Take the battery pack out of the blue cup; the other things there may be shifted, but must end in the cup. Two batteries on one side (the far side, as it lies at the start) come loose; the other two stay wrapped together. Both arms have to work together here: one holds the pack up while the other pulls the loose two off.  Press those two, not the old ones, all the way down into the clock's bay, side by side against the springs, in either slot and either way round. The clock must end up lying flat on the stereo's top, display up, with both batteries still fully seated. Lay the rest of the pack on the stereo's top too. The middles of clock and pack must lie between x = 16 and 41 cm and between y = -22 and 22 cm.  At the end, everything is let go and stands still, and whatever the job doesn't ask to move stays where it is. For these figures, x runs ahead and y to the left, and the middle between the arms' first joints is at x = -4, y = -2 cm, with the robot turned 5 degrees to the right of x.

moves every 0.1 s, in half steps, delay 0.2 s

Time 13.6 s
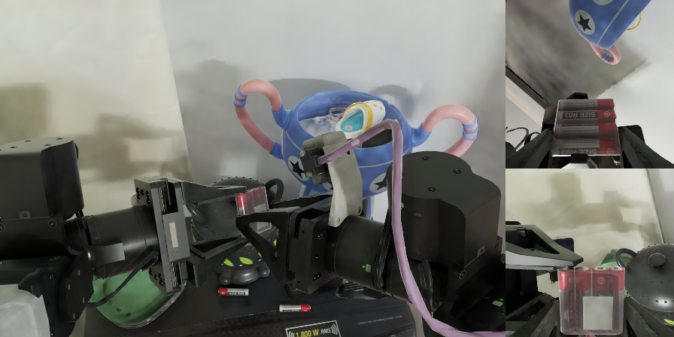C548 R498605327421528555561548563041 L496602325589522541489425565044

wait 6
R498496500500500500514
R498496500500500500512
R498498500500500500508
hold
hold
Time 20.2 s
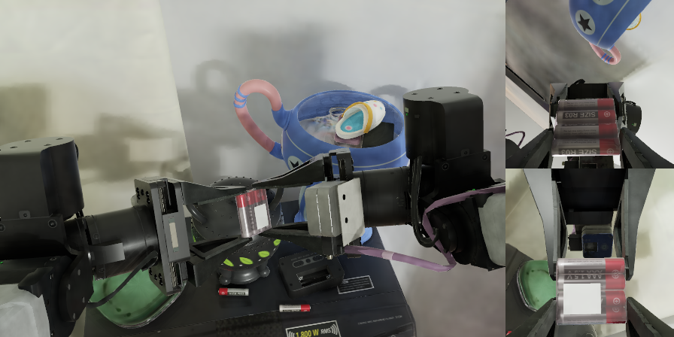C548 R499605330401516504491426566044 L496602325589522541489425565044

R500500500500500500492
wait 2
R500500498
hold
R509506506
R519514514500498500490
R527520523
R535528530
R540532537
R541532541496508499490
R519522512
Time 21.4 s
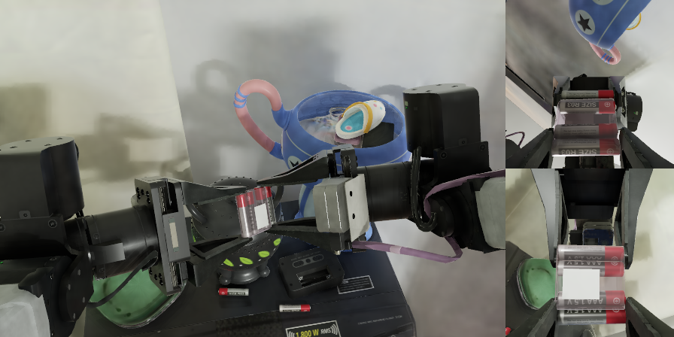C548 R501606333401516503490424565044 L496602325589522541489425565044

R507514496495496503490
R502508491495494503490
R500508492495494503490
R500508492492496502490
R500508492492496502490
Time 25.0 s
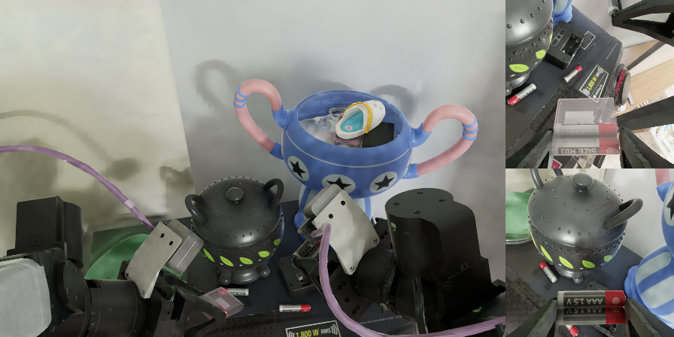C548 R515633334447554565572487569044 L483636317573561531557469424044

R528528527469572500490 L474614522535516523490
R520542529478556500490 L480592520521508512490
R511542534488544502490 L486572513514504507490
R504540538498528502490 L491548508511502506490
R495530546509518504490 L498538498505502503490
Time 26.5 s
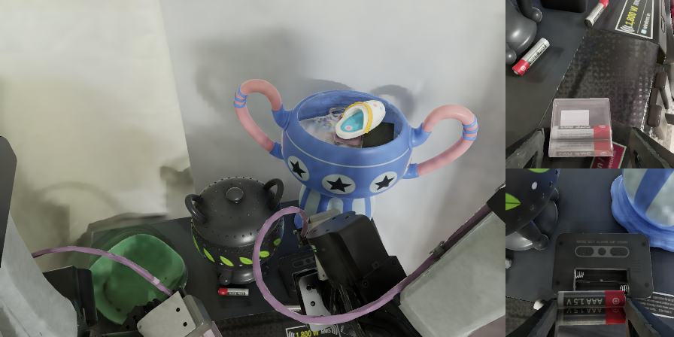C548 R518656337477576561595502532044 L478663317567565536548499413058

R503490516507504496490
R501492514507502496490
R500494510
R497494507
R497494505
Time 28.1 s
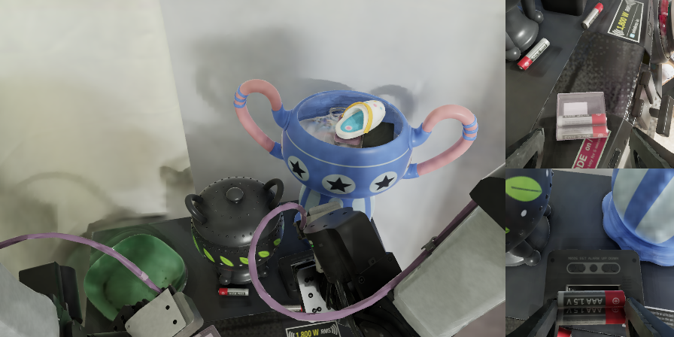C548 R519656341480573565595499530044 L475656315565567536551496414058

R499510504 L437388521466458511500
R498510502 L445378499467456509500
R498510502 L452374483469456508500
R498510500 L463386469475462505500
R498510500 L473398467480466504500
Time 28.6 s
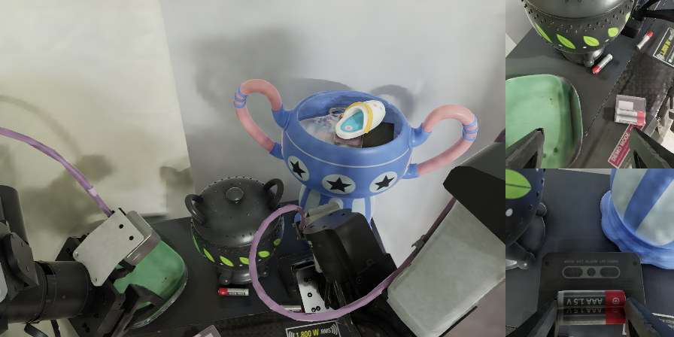C548 R519658342481573566595498530044 L462633326549575544568498427058

R498510498 L482424473488474502500
R498512498 L488438482495482503500
R499510496 L492460489496488503500
R499508496 L493472495498492502500
R499506496 L495480497500494500500
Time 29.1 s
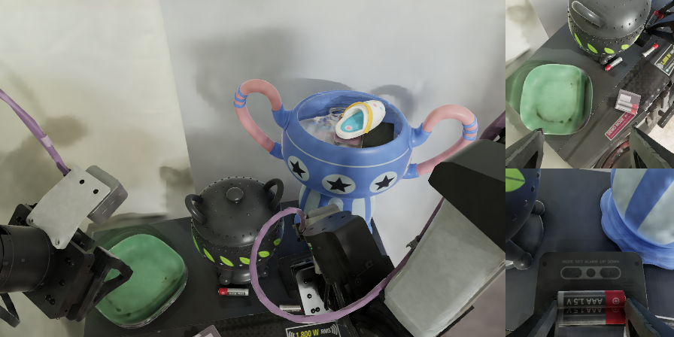C548 R519659342481573566595498530044 L457617323539580547579498438058

R499508496 L496480501
R501508494 L496480503
R501508494 L499478504
R501506494 L499480504
R501506496 L498486502
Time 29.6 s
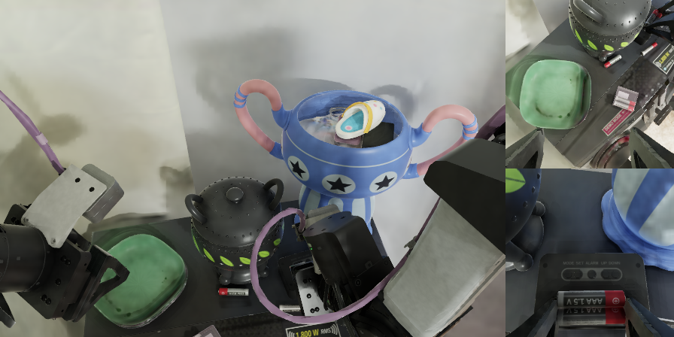C548 R519659343480572566595499530044 L456616322538580546580496440058

R501506496 L500494502
R501504496
R502502498
hold
hold
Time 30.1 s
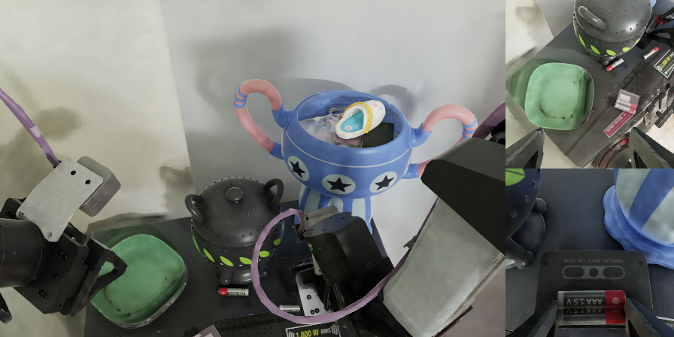C548 R518660342479573565595499531044 L456614323537580548581497441058

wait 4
R502500500500502500490
R504500497
hold
hold
hold
R501498504
R499498504
hold
hold
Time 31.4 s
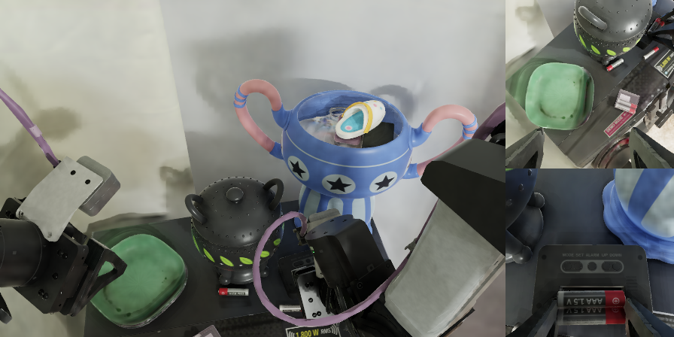C548 R519660341480573565595499531044 L456614323537580548581498441058

hold
R501498504500504500490
R501498504
R499498504
R498498502
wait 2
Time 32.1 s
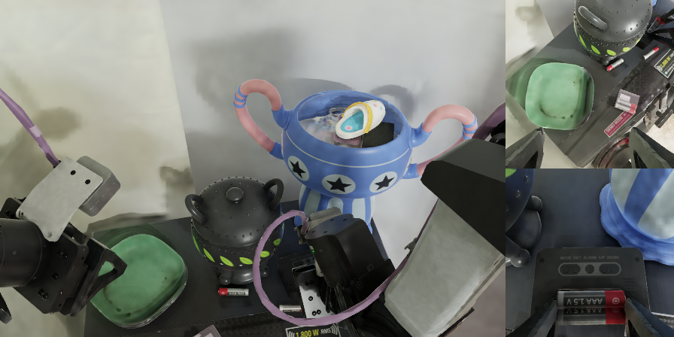C548 R519660342481573566596499529044 L456614323537580548581498441058

hold
hold
hold
hold
hold
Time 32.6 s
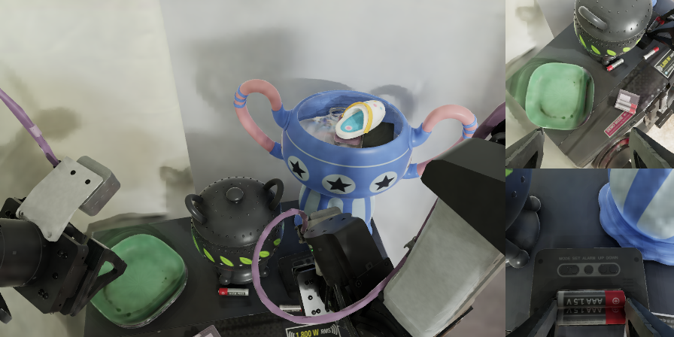C548 R519660342481573565596499528044 L456614323537580548581498441058

hold
R496498501500498500490
R494498499
R494498499
R496498499
R496498499
R496498499
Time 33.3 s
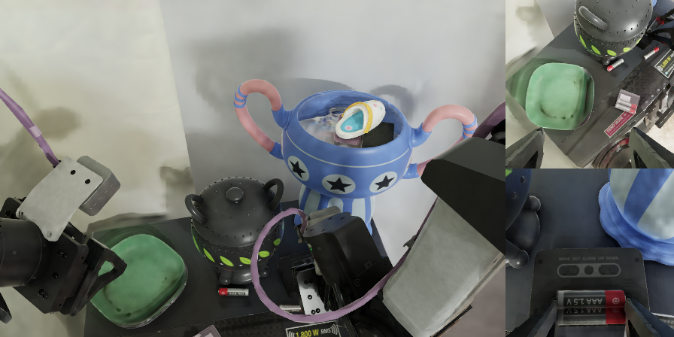C548 R519660342481574565596499528044 L456614323537580548581498441058

R496498499
R496498499
R496498499
hold
hold
hold
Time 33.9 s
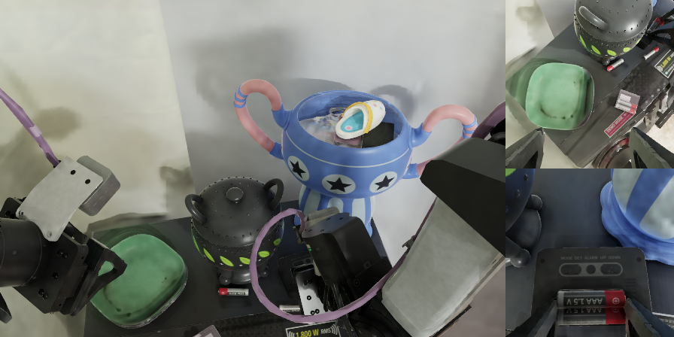C548 R519660342481574565596499529044 L456614323537580548581498441058

hold
R500498500500500500514
R500498500500500500509
R500498500500500500505
hold
hold
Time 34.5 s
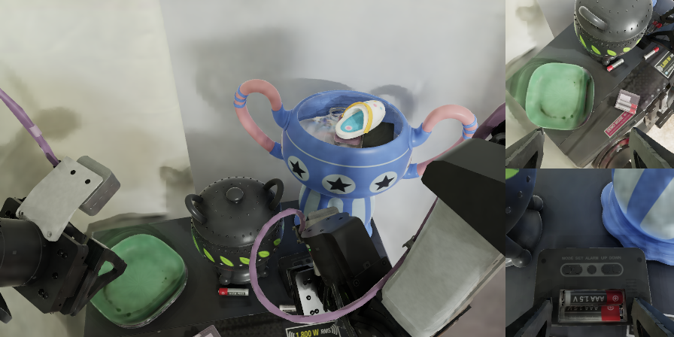C548 R519660342481574565596499529053 L456614323537580548581498441058

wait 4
R502502500
R502504498498500498500
R504490491496502499500
R507478484494502499500
R509470484491522516460
R511476483486540531460
R518496478474568552474
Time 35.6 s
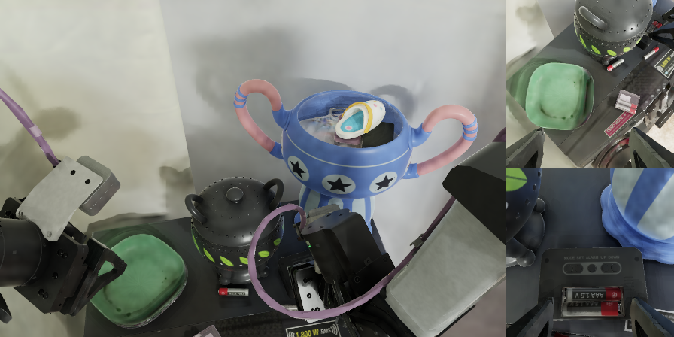C548 R519657341481574565596500528043 L456614323537580548581498441058

R523508475467588568494
R525510474463600579500
R525510474462606583500
R529514472461606581500
R530518467459604578500
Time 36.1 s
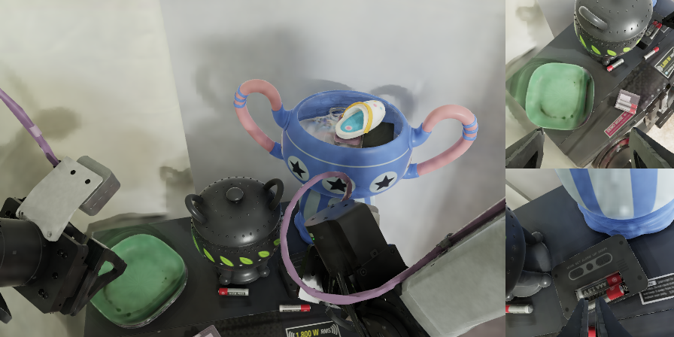C548 R520652340482575564592536484004 L456614323537580548581498441058

R532528467454592554500
R535534470449580533500
R527534480445566511500
R522534487442558497500
R522542485439552490500
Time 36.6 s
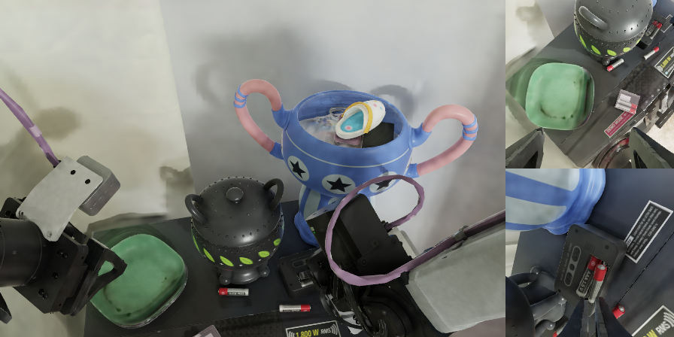C548 R522653337488582556550554432004 L456614323537580548581498441058

R527548480436548484500
R525544485446538486500
R519536492457530490500
R521530482468518492500
R522528475476510493500
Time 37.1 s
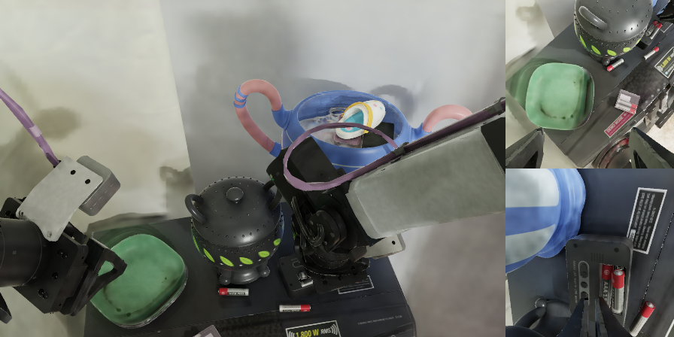C548 R520654344501593536526534410004 L456614323537580548581498441058

R522526469480506494500
R519526474482504493500
R518524478485502495500
R516524480487502495500
R513520483489502496500
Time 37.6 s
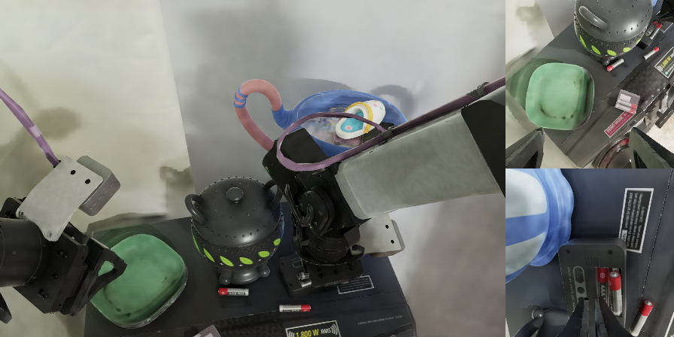C548 R521655343504596529521527406004 L456614323537580548581498441058

R508512488493500497500
R505506493
hold
hold
hold
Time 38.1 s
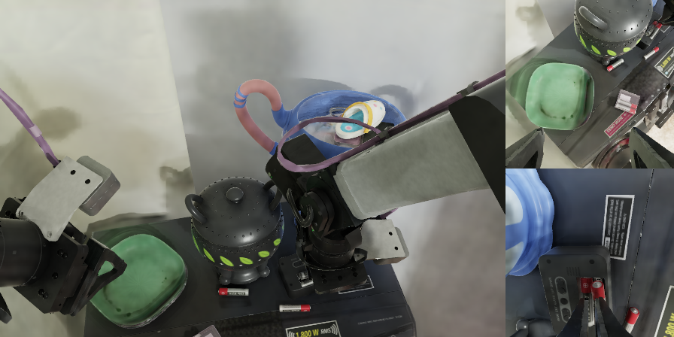C548 R522657341506597524521522405004 L456614323537580548581498441058

R496506501
R492510500502496500500
R492512500
R492510502
R496512501
R498512498502498500500
R498510498
R496506501
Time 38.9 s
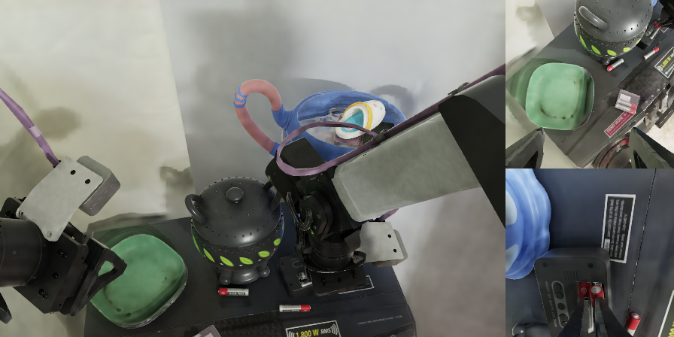C548 R522659341506597524521522405004 L456614323537580548581498441058

R496504501
R496502499
hold
hold
hold
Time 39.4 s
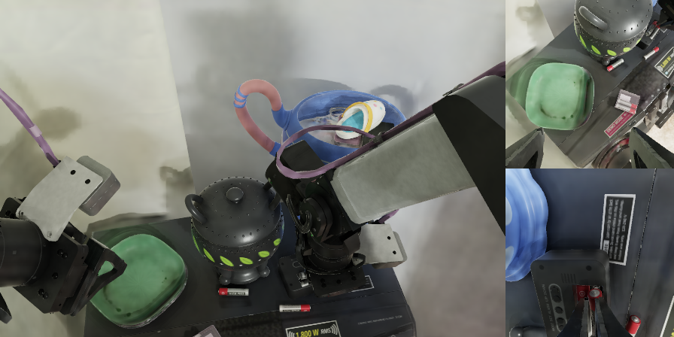C548 R522660341506597524521522405004 L456614323537580548581498441058

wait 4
R505508497498500498500
R506514491495500497500
R512526481491500496500
R516536470485500495500
R521544463482502493500
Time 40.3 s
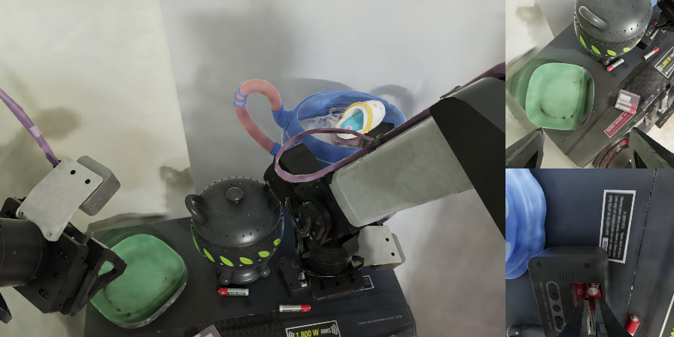C548 R522660341506597524522522405004 L456614323537580548581498441058

R526548458478502492500
R524546458480502494500
R522540459480500494500
R522540459480500494500
R522540459480500494500
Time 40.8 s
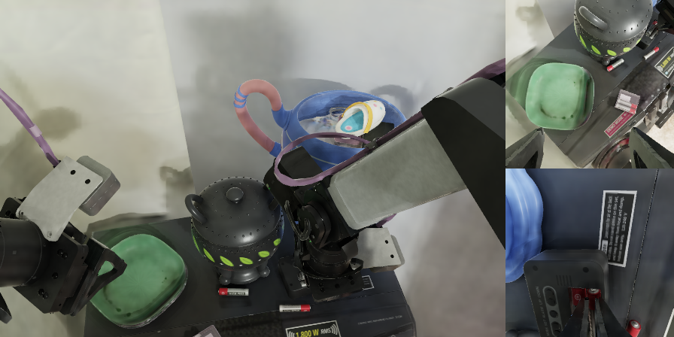C548 R522662341506597524522523405004 L456614323537580548581498441058

R522540459480500494500
R522540459480500494500
R522540457480500494500
R522540457480500494500
R514526471487500495500
R507512482491500498500
R502502491496500499500
R498492500500500500500
R497478496
R494462493498498502500
R475462499499496516500
R457464509504492530500
R453476510503492534500
R459486508502494532500
R471488506503494524500
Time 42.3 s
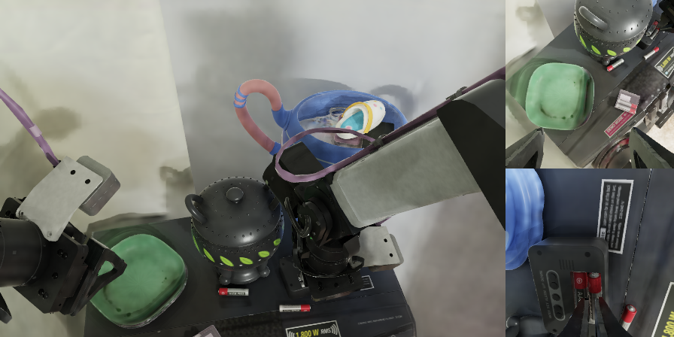C548 R519659340501597524522523405004 L456614323537580548581498441058

R479484508504496518500
R486480511504498511500
R490480512504498509500
R492480512506498507500
R492480512506498507500
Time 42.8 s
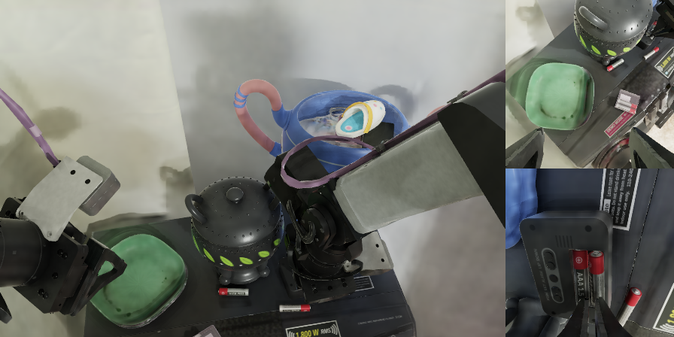C548 R516660339492597523522524406004 L456614323537580548581498441058

R494482511506498507500
R495488507
R498496502
hold
hold
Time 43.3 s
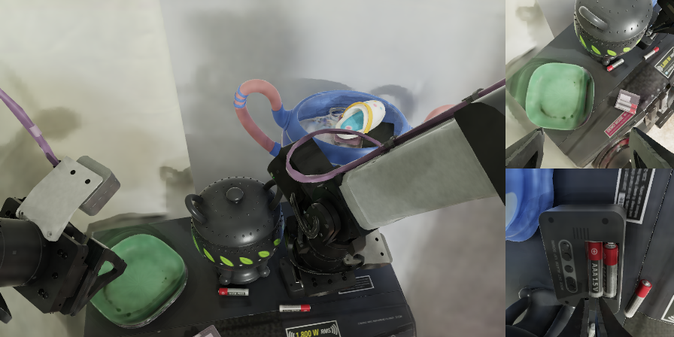C548 R515657341488596525522527406004 L456614323537580548581498441058

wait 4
R498506502
R498510502500502500500
R500514502
R502520500
R503522495
R505526493
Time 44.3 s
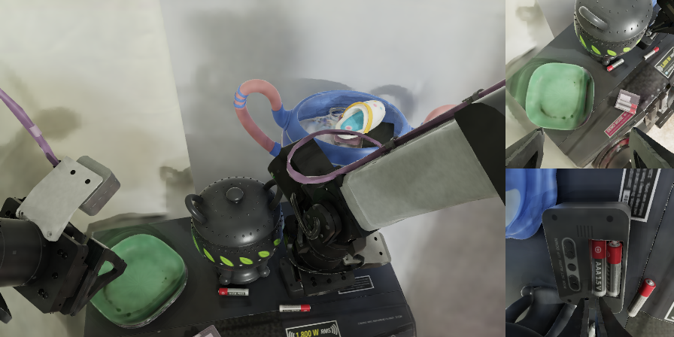C548 R514657341487596526522528407004 L456614323537580548581498441058

R505526493495502497500
R505524493495502497500
R503520495495502497500
R503518495495502497500
R505518495495502497500
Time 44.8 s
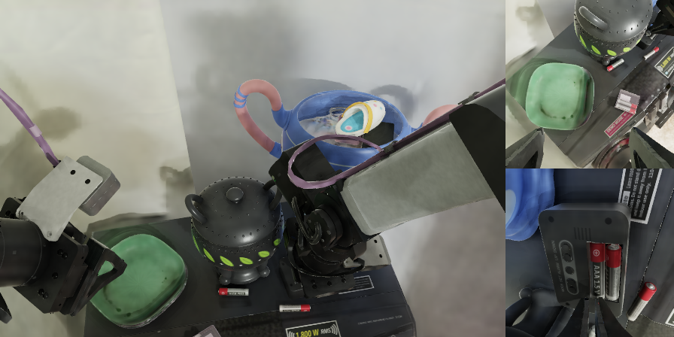C548 R514658341487595527522529407004 L456614323537580548581498441058

R505518495495502497500
R503514495495502497500
R502508498
hold
hold
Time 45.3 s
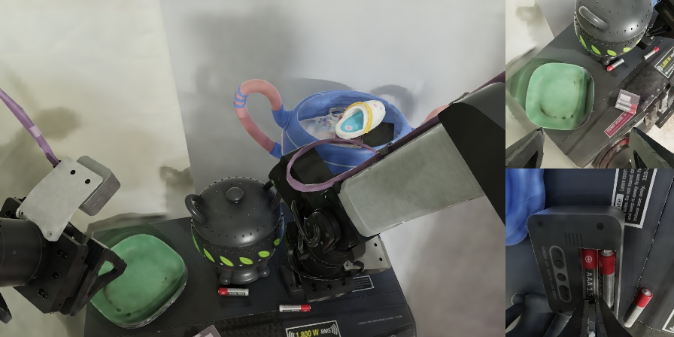C548 R515660341488596525522527406004 L456614323537580548581498441058

hold
R505510495495502497500
R510518488493502495500
R517528474488500492500
R525538462483500489500
R531546453481500488500
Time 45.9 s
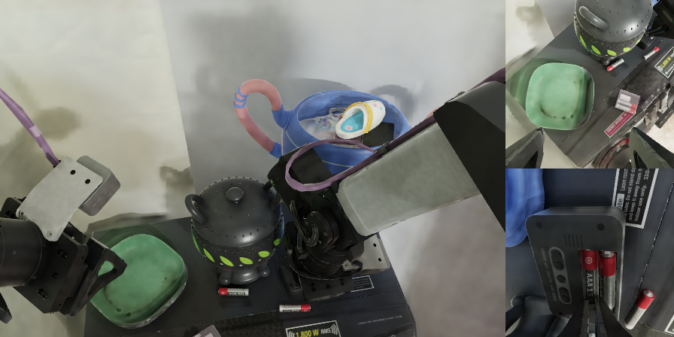C548 R515661341488596525522527406004 L456614323537580548581498441058

R534550446479500486500
R532546447479500488500
R532546447479500488500
R532546447479500488500
R532544447479500488500
R532544447479500488500
R532546447479500488500
R532544447479500488500
R532544447479500488500
R523530465486500491500
R512514481493500495500
R505502493498500498500
R498492502502500502500
R498474502510496500517
R496456503520492498517
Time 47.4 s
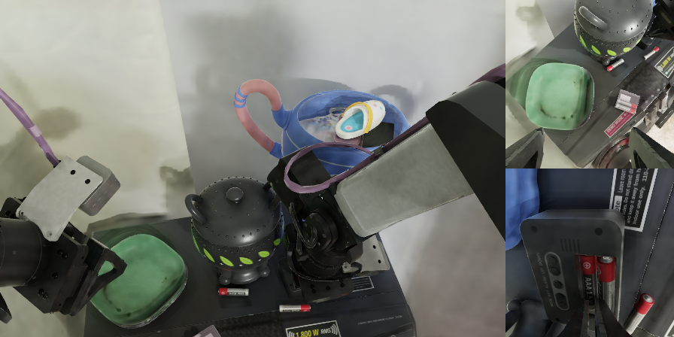C548 R515662341489596524522526406004 L456614323537580548581498441058

R499442504547472490511
R497432507570452484500
R493428507588430470500
R491424516596416460500
R491434524587408446540
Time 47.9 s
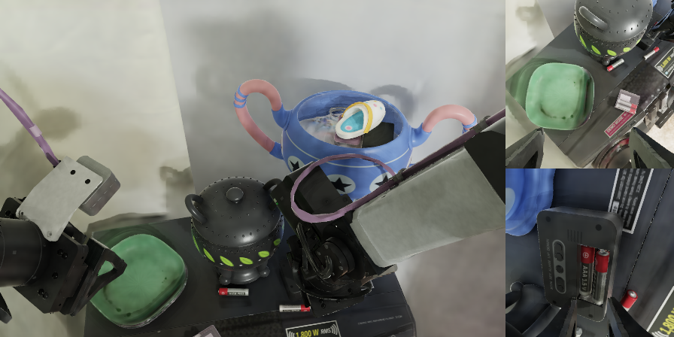C548 R517658337490592538536539415020 L456614323537580548581498441058

R492444532576404434540
R486450544566406421540
R486458542558408413531
R485468538553410410522
R490474533549414408507
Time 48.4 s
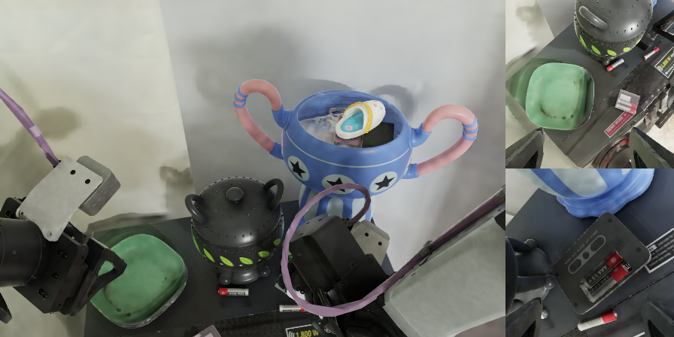C548 R518654337488576564586540469075 L456614323537580548581498441058

R491476528543424420500
R489476527539434431500
R490476520529452453500
R495480515522468469500
R495480513517482484500
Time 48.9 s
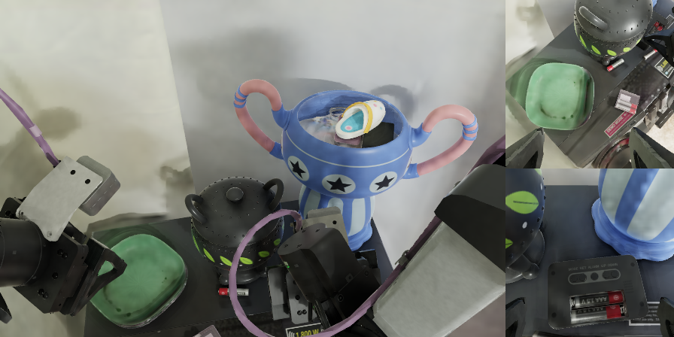C548 R518655341490568573598494519089 L456614323537580548581498441058

R494480511513490493500
R494480509512494498500
R494480509510496500500
R494480509511496502500
R494480509509498502500
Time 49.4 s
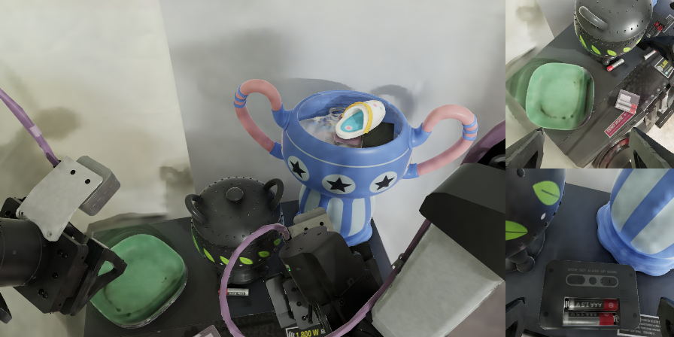C548 R518655341490566574594483528089 L456614323537580548581498441058

R495482507509498502500
R497486505507498503500
R497488505
R496490503
R497492505
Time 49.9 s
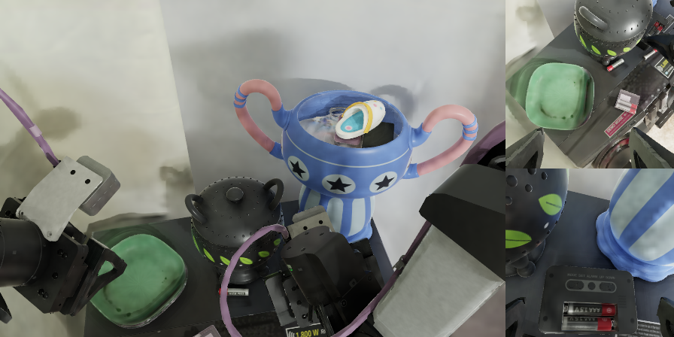C548 R517654342489564576594481529089 L456614323537580548581498441058

R496494503
R498496500
hold
hold
hold
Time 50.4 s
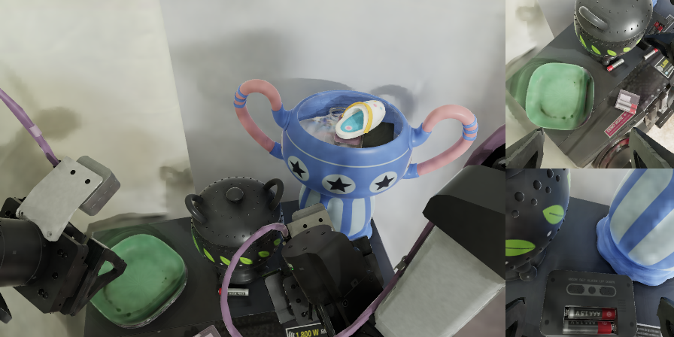C548 R517652343488562577594482529089 L456614323537580548581498441058

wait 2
R500514500498502500500
R498526502
R496538503
R495546503498504500500
R496538509500506502500
R497528515503508505500
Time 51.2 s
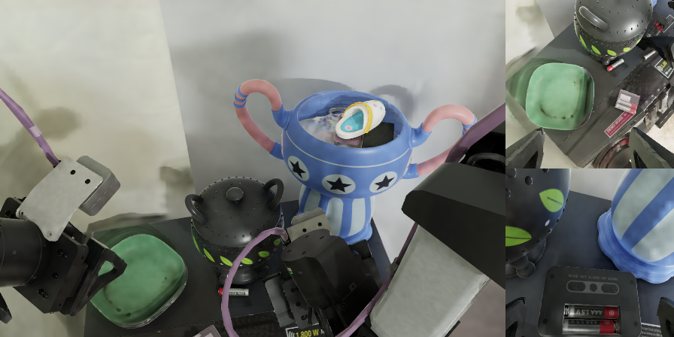C548 R517656342489564576594481529089 L456614323537580548581498441058

R502516518506506507500
R509510516505506505500
R506504511503504505500
R506504507
R504514501497500507500
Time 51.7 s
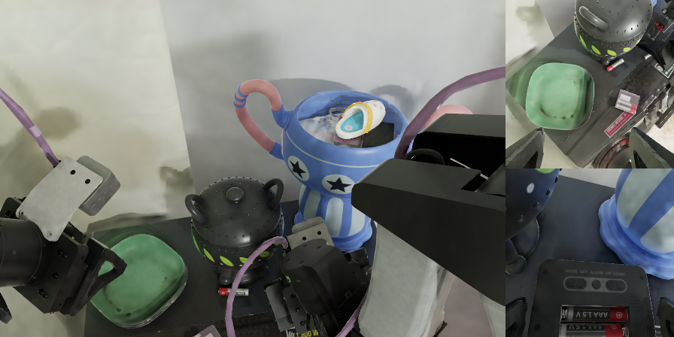C548 R518660343490563577594482527089 L456614323537580548581498441058

R505522497494500511500
R507528494493500516500
R507532493491500518500
R505530493492500522500
R503526495492500522500
